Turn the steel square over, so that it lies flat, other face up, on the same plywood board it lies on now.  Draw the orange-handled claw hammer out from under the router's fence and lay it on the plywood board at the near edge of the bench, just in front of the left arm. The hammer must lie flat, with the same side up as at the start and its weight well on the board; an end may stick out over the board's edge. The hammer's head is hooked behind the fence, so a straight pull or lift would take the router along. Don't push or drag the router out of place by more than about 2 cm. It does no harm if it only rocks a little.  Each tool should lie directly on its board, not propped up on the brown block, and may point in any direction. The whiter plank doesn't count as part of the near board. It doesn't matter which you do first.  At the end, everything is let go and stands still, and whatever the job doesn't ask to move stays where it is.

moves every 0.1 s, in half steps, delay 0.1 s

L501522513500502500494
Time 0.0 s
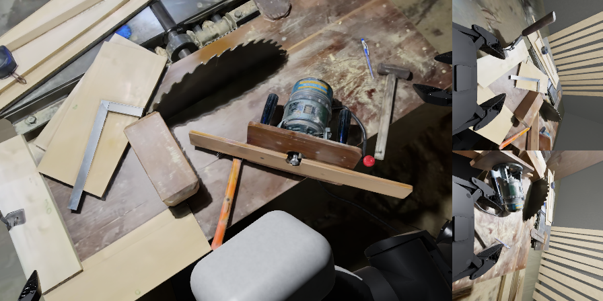C574 R612684354438557554565498576093e627688253 L391686240503559581600502495092e436697153

L499542526503504499494
L502574545504508495484
L504594556504510495487e543522506
L508610565505512493478e541518505
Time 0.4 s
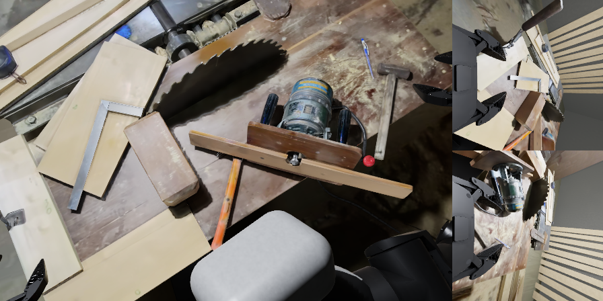C574 R612684354438557554565498576093e627688253 L390695246506557582600503491082e441701155

L507618564504512495484
L507612562503512493480
L509602559503510493487
L505576544503508497487
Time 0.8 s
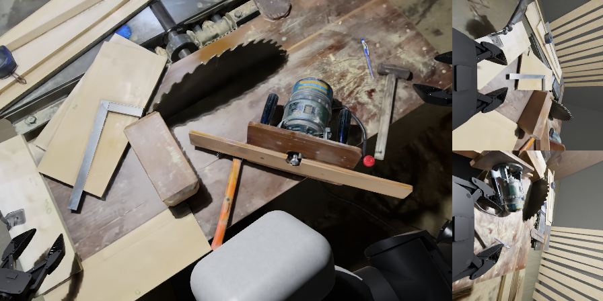C574 R612684354438557554565498576093e627688253 L391717259513554583599501483060e446704158

L506554531502506496492
L500526515501502498495e492496499
L499508506e492494492
hold
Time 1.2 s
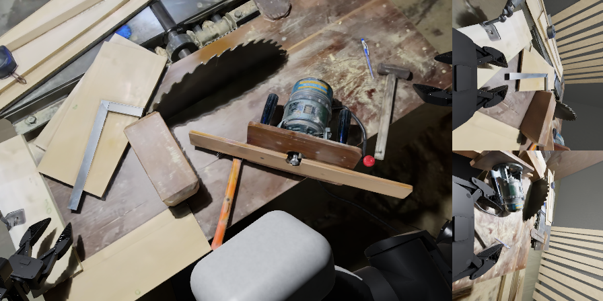C574 R612684354438557554565498576093e627688253 L391726264517553583598500480050e447705160

hold
hold
L506518522500500500494
L510536542500500500494
L514542557501502498493
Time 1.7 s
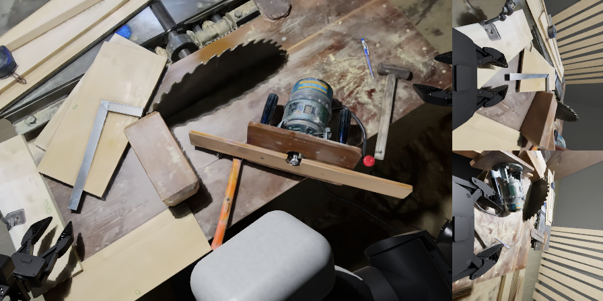C574 R612684354438557554565498576093e627688253 L392728267516553583598500481047e446705160

L515542559
L513534554e487504520
L512526547e485502515
L507514525499500502460
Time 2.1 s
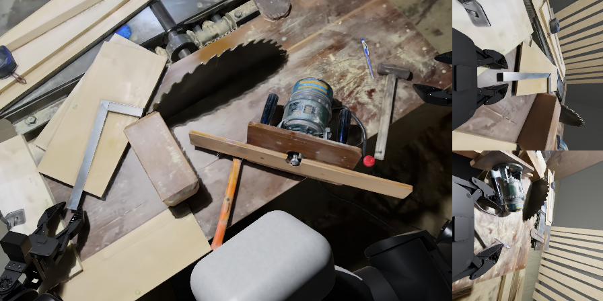C574 R612684354438557554565498576093e627688253 L394736277517553583598500480043e445707165

L504504511500500500460
L499498502500500500467
L499498502500500500471
L499498502500500500471
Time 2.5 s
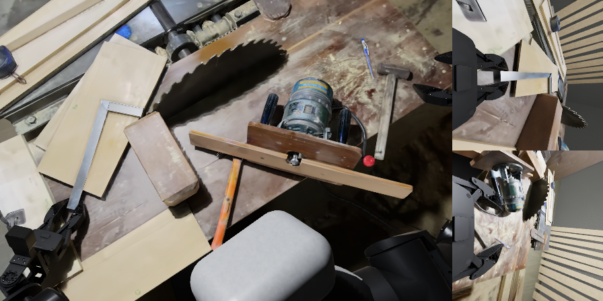C574 R612684354438557554565498576093e627688253 L395737279517553583598500480029e444707166

L499498502500500500471
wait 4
L501474507503500499490
L503450512
L505412524508500501490
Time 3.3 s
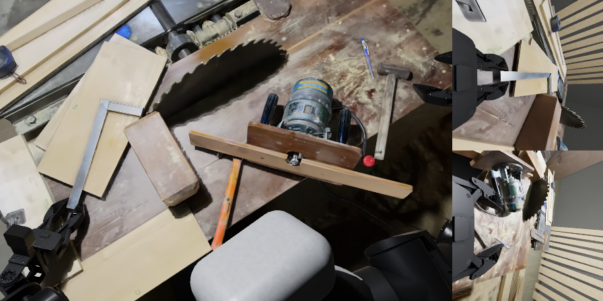C574 R612684354438557554565498576093e627688253 L395735280517553583598499481029e443707167

L506390531511502500490
L506378536513502501490
L504376535513500501490
L506380536513506510490
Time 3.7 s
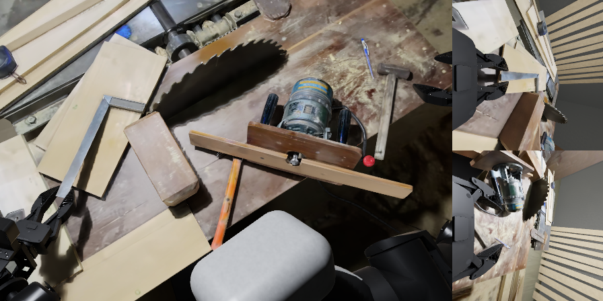C574 R612684354438557554565498576093e627688253 L396716285518549586598498481029e437707171

L507382538514512522490
L509404535512520536490
L512422532513526545490
L510442526511526549490
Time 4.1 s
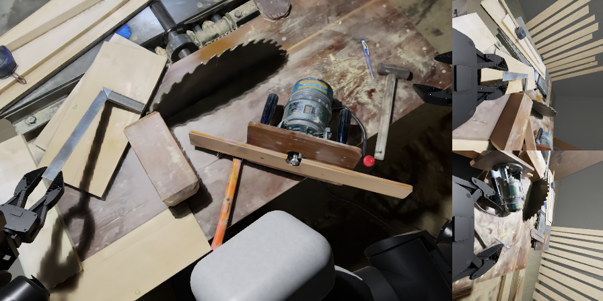C574 R612684354438557554565498576093e627688253 L397695292518544588594518472029e428704176

L509450524509526548490
L508460521508526545490
L509462519510528546490
L507460518510528546490
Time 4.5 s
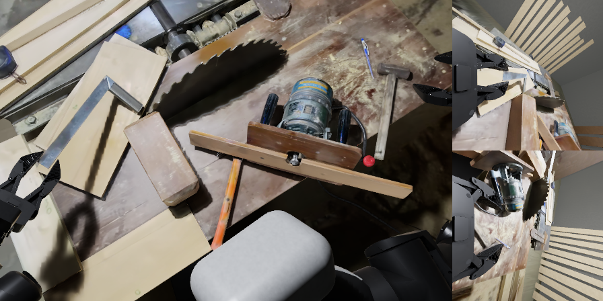C574 R612684354438557554565498576093e627688253 L399684297520544588575551458029e420698175

L508458517510526546490
L508458517512526547490
L508460517512526547490
L506464516513526545490
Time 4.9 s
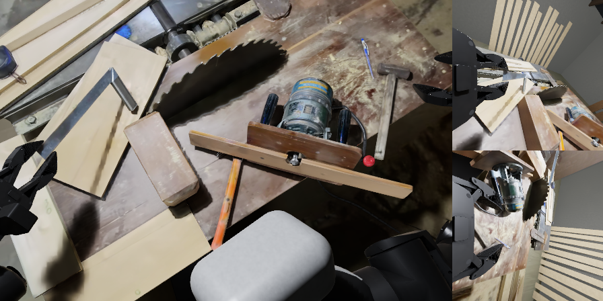C574 R612684354438557554565498576093e627688253 L402677300523544587544575450029e414693175

L507468514513528545490
L504480511513526545490
L503486508513526545490
L506492507514526543490
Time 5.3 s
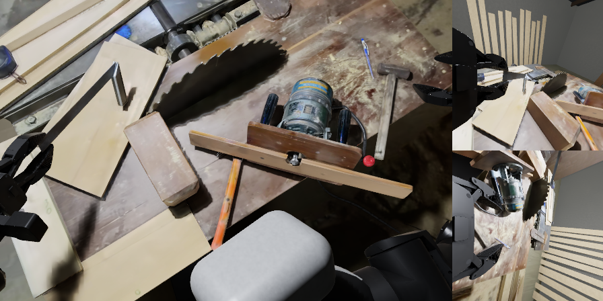C574 R612684354438557554565498576093e627688253 L404672303525544586506588453029e408686176

L504494506516526544490
L503500503516526544490
L502500501514526543490
L500504500513524541490
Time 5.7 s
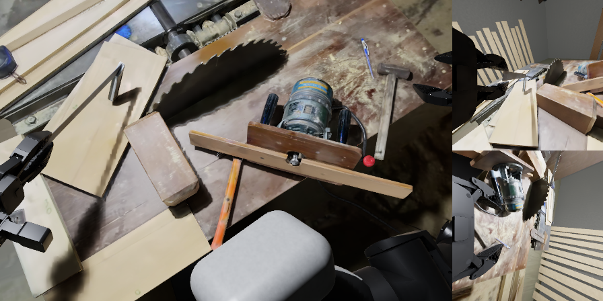C574 R612684354438557554565498576093e627688253 L405672303527544585469588464029e403681177

L500506500513522539490
L500510500513520534490
L501510498514520532490
L499514497514520532490
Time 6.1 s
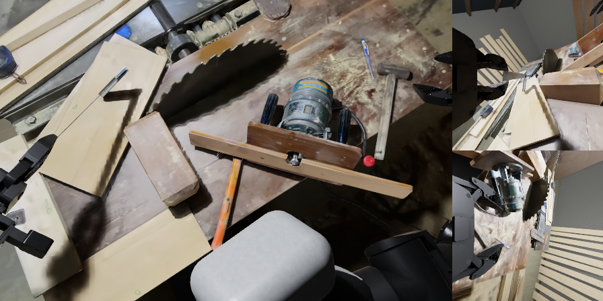C574 R612684354438557554565498576093e627688253 L405675303528545585440577479029e401679180

L499512497514518532490
L497512497515518531490
L500512496515518531490
L500514496515518531490
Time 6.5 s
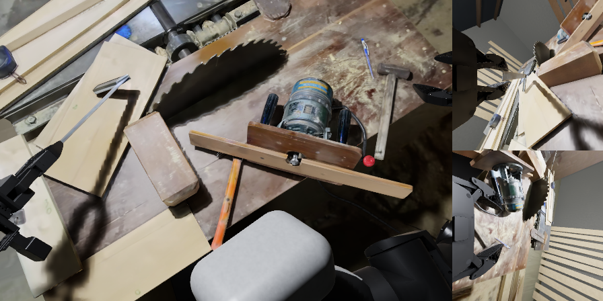C574 R612684354438557554565498576093e627688253 L404681302529546584421561494029e403682184

L502514496516518533490e514518498
L502514496517518531490e509506465
L504526491512518536490
L505534489511518535490
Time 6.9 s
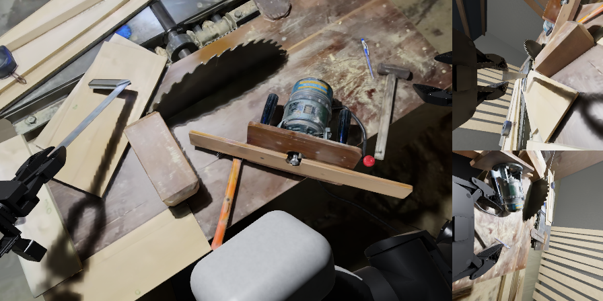C574 R612684354438557554565498576093e627688253 L403685302529544585409540510029e405685183

L507534490513520534490e504480427
L506544487512522536490e505476425
L505554485511522540490
L503566473502518529490
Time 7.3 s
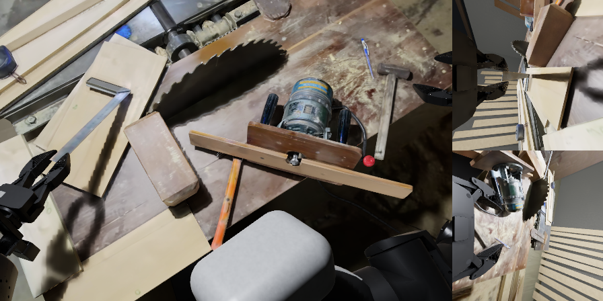C574 R612684354438557554565498576093e627688253 L402692300528543586404512526029e407683171

L500578461496516520490
L492600448485510513490
L487612440479506508490
L487614446478504506490e497470468
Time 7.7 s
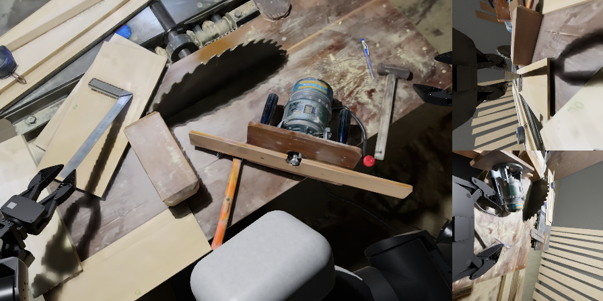C574 R612684354438557554565498576093e627688253 L401706293529550582406498535029e409681162

L489614451476502505490e490466478
L492604459479500504490
L493590466484502502490
L496568479491502500490
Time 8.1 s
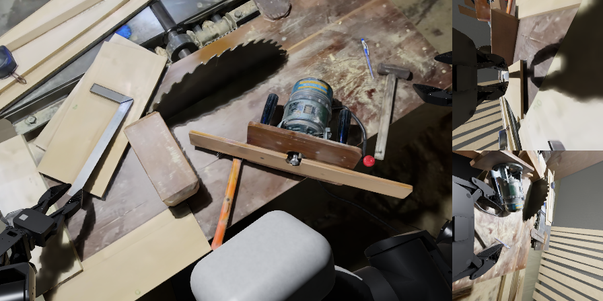C574 R612684354438557554565498576093e627688253 L399725286528560574407499537029e409677158

L498554484
L500532489
L501518492e497494497
L501510494e496492498
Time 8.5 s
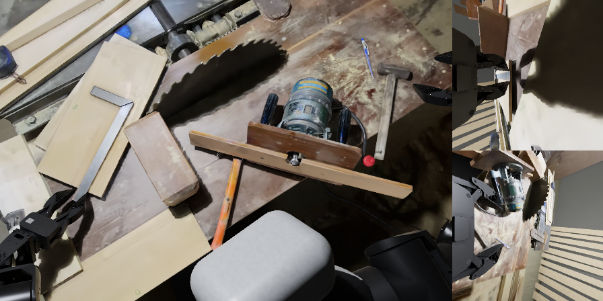C574 R612684354438557554565498576093e627688253 L398733284529562573407499537029e409677158

L501508494
L501508494
L501506494
L501506494
L500506496
L502506496
L502506496
L502506496
L502504496
L502504496
L502504496
L502504496
L502504496
L501504498
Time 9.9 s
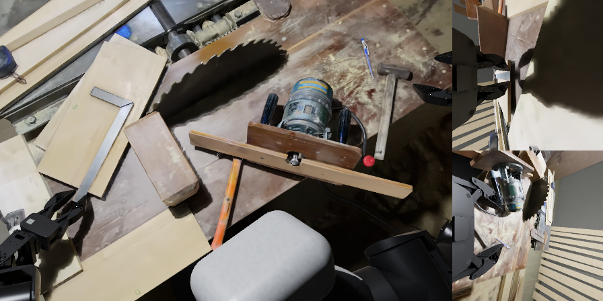C574 R612684354438557554565498576093e627688253 L398734283529563573407499537029e408676158

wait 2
L499502497500500500521
L499500497500500500521
L498500499500500500519
L497496501500500500508
L497496501
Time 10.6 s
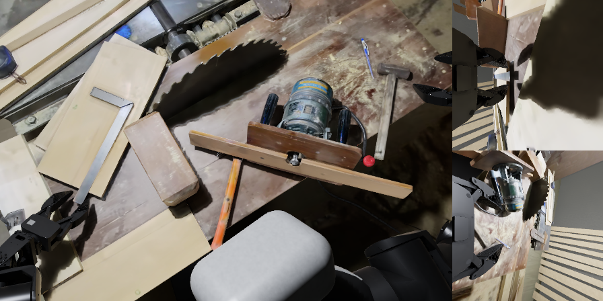C574 R612684354438557554565498576093e627688253 L398735282529563572407500537048e409676158

L498494504
L498494504
L498494504
L498494504
L498494504
L498494504
L498494504
L499496502
hold
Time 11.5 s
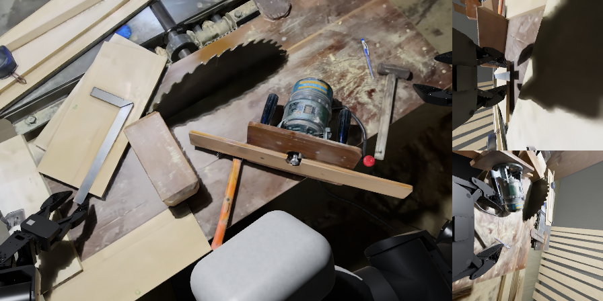C574 R612684354438557554565498576093e627688253 L398734283529563572407500537049e408676158

hold
hold
L500478496
L499454493
L526436485495498502500
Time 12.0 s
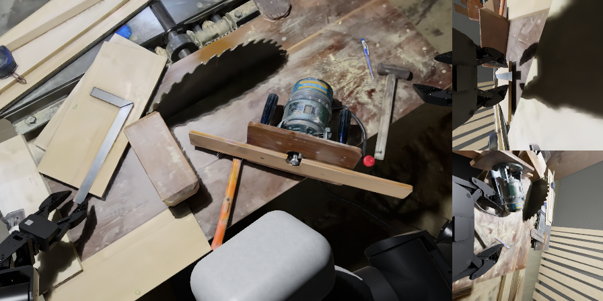C574 R612684354438557554565498576093e627688253 L398731282529563572407501537049e408675157

L555430479489496506500
L587426475485498509500
L599430474483498508500e486482507
L606434479485498509500e471488535
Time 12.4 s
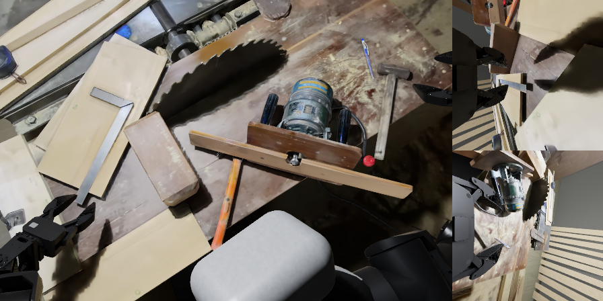C574 R612684354438557554565498576093e627688253 L411719277525571566406502534049e407672156

L601436484484498512500
L603444495484498511500
L607450506484498511500e420356578
L618464511480496511500e417266588
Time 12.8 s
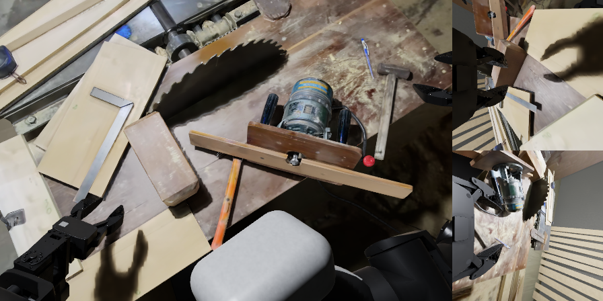C574 R612684354438557554565498576093e627688253 L431708275521577560405501531049e400665168

L623482513475494511500e444202622
L626508521474496510500e496208673
L613518526475494513500e545260695
L614518535477498512500e576332704
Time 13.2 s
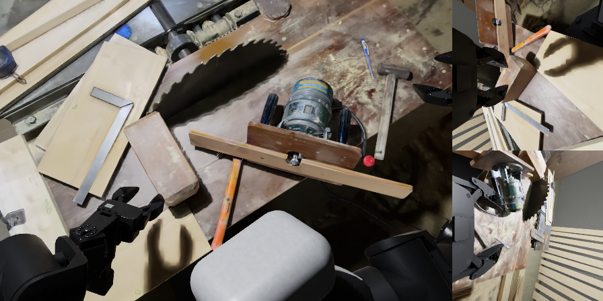C574 R612684354438557554565498576093e627688253 L455702281516584551404502526049e393621190

L620514540483502510500
L614508548486500507500
L617510547487500505500
L608526548491500505500
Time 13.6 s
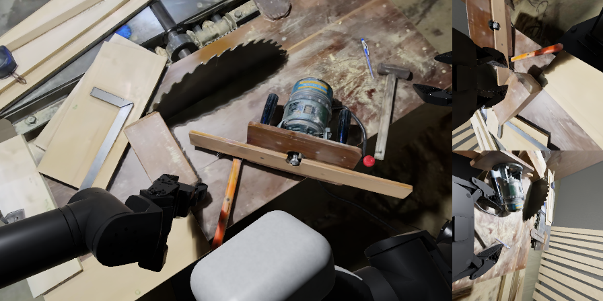C574 R612684354438557554565498576093e627688253 L478705289511591540403501524049e410599225

L602542545494502504500
L588560534
L576566531e554560585
L553556519e530562561
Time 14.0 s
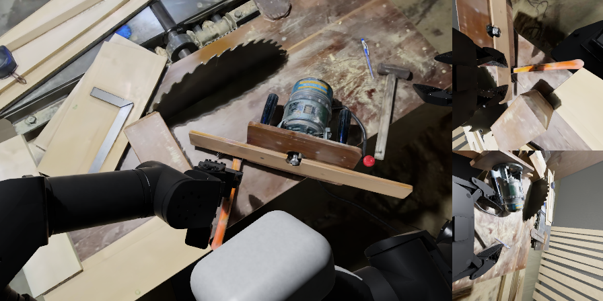C574 R612684354438557554565498576093e627688253 L497713298509593537403500524049e427601246

L540540513
L520520509
L507508503
hold
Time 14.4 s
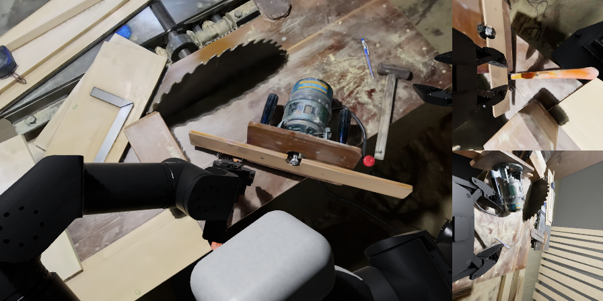C574 R612684354438557554565498576093e627688253 L504720300509593536403500524049e432608254

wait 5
L500518509500498500500
L502536516
L502558521500496500500
L503568523e498576530
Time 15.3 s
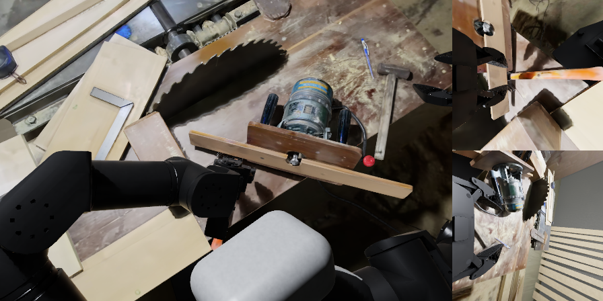C574 R612684354438557554565498576093e627688253 L504724303509592537403500523049e433612256

L503566519497496501500e491584525
L506558516
L509544515
L504538511e497548507
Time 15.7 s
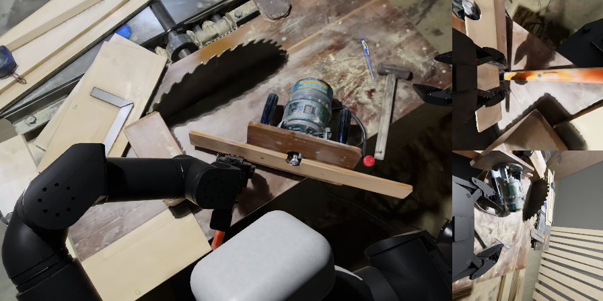C574 R612684354438557554565498576093e627688253 L505736307508593537402500521049e434624260

L500522504500500500460e490536502
L500508500499500497460
L500500500500500500460
L500500500500500500476
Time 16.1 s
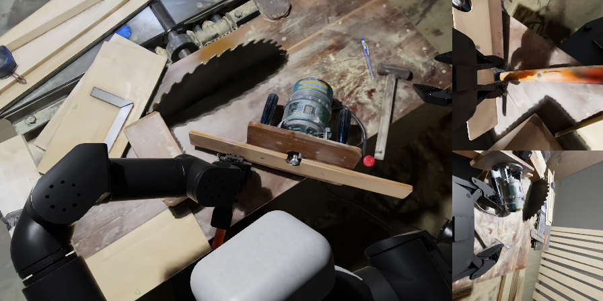C574 R612684354438557554565498576093e627688253 L505740308508593537402500521024e433630261

L500500500500500500476
L500500500500500500476
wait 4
L481500503500486500490
L464498508500472500490
L449498510498464499490
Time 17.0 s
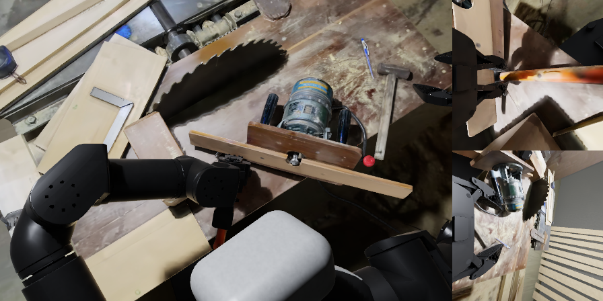C574 R612684354438557554565498576093e627688253 L503740309505593537401499515024e432631261

L447496511499462497490e460534482
L459496493501472498490e459536480
L475496472501480498490
L493496447501492498490
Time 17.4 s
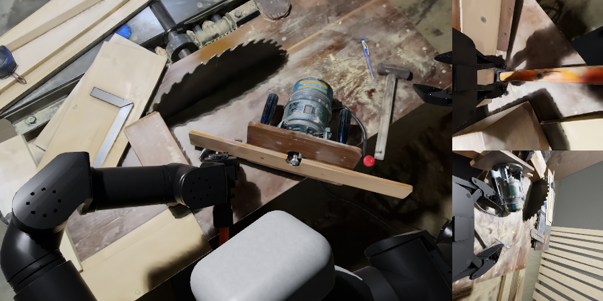C574 R612684354438557554565498576093e627688253 L493740309496593537400499492024e425635258

L500496436
L511496431
L521494433498504499490
L527478440499512497490
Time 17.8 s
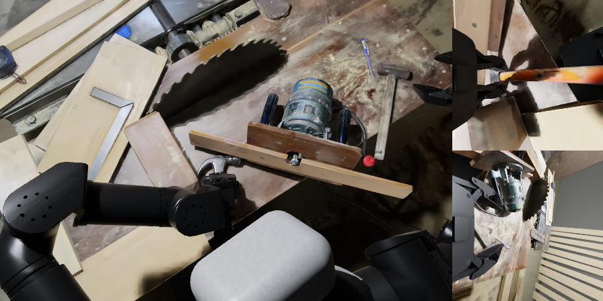C574 R612684354438557554565498576093e627688253 L493739296495593537401499489024e422637256

L525464448501518498490e487492490
L520444465503522499490e484474486
L521434477503524499490
L513452495504514500490
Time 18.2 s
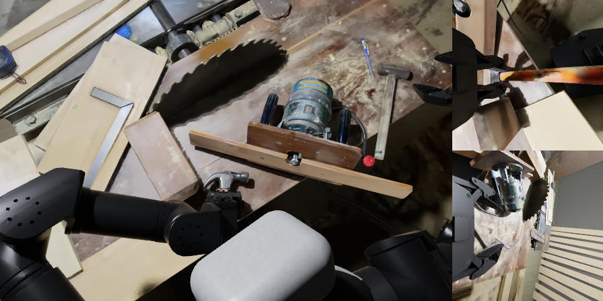C574 R612684354438557554565498576093e627688253 L497733285500593535400499503024e420635254

L507478505505504498490
L500494504
L501494503
L503494503
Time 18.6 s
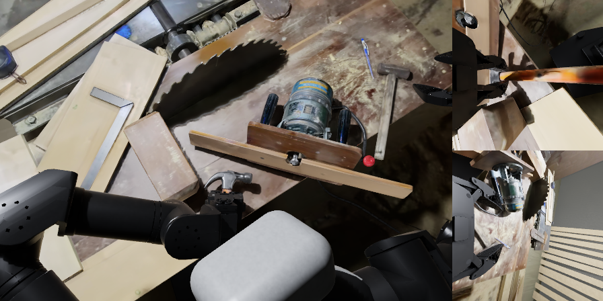C574 R612684354438557554565498576093e627688253 L498729284502593537400500506024e419632253

L503494503
L502494505
L502494505
L502494505
L502494505
L502494505
L503496503
L501498503
hold
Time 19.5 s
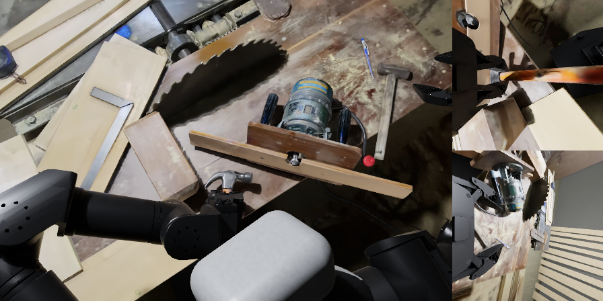C574 R612684354438557554565498576093e627688253 L499729285502593537400500506024e419631253

hold
L501498494500512500490
L500496489500526500490
L495496482499538502490
L492496479501546503490
L482498477502548501490
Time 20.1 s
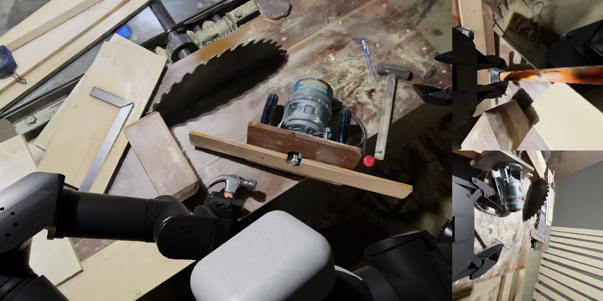C574 R612684354438557554565498576093e627688253 L500728282511593535404501528024e416627250

L475498472502546501490
L445498456499542502490
L422498444499540502490
L400500434499536502490
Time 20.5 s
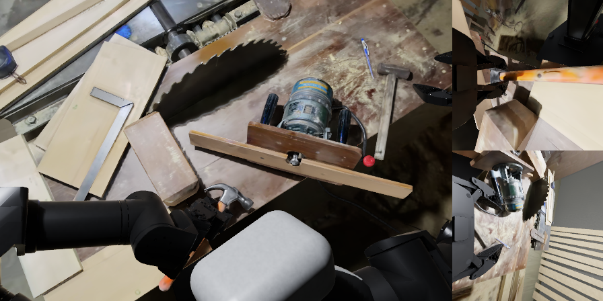C574 R612684354438557554565498576093e627688253 L493728274523593530420500560024e409621239

L398500429498536499490
L395500430497524497490
L394500433497510497490
L399500436496502494490
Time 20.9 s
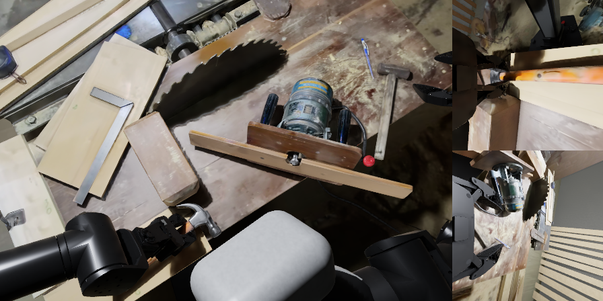C574 R612684354438557554565498576093e627688253 L472728260529593523436501577024e395624211

L406500436495498491490
L425500452498494490490
L448502464498494490490
L478512480499496493490
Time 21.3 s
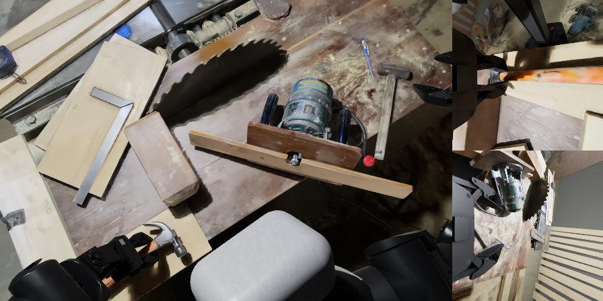C574 R612684354438557554565498576093e627688253 L452729249532593520437505578024e391643176

L496524489
L509530491
L509532491
L508520492
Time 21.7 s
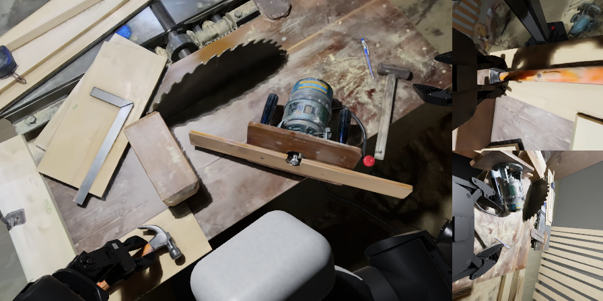C574 R612684354438557554565498576093e627688253 L450733248533592521436506576024e395652167

L505508493
L507502494
L506502496
L506502496
L506500496
L504500495
L504502495
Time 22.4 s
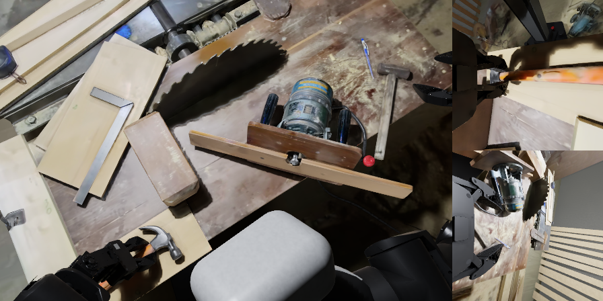C574 R612684354438557554565498576093e627688253 L450735247533592521436506576024e395652168

L506502496
L506500496
L506500496
L505500498
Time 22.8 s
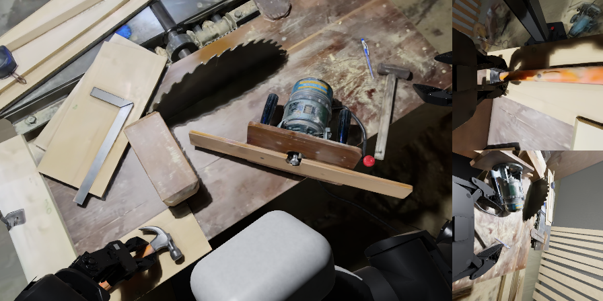C574 R612684354438557554565498576093e627688253 L450735247533592520436506576024e395652167

L505500498
L505500498501502498532
L505498498499502497532
L507500494499500497528
L503502493498500499512
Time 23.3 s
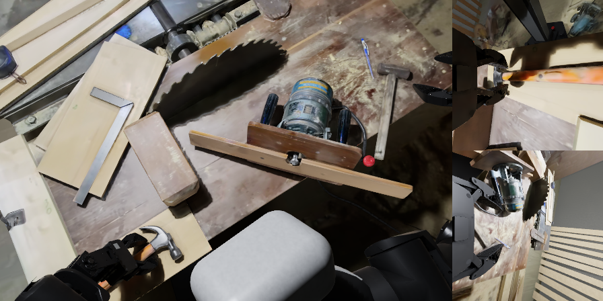C574 R612684354438557554565498576093e627688253 L450734248534592521436506577048e395652167

L503478493
L504456491
L494428515502498501500
L484412532503494503500
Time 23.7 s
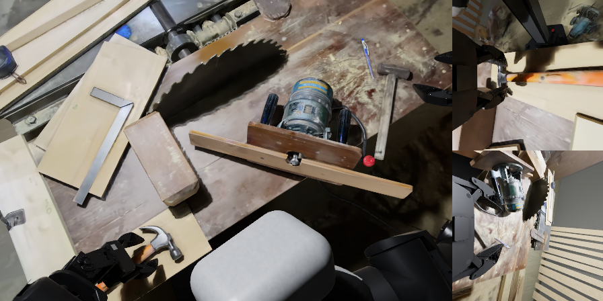C574 R612684354438557554565498576093e627688253 L450728247535592520436508577055e395651168

L463408558508490508500
L452412573509488509500
L460432561508488508500
L469448545504492506500
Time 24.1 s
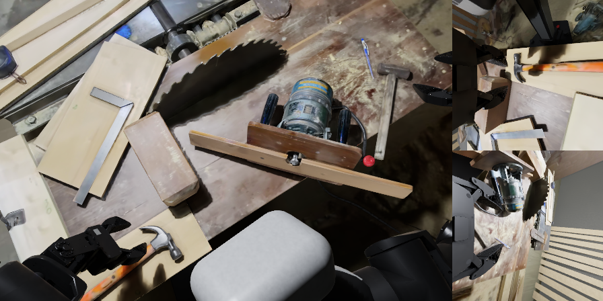C574 R612684354438557554565498576093e627688253 L445711257530592526431502572055e392642175

L485476520
L496494505
L502504495
L502504495
